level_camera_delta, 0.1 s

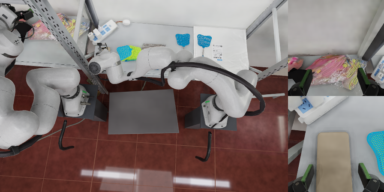R -260 1230 579, -2 81 58, 100 -2 6, 90. L -628 870 678, 7 55 84, 100 -1 -8, 91. Camera 1257, 1 97 23, 100 -1 0

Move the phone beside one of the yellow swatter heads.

R494510503499499502500
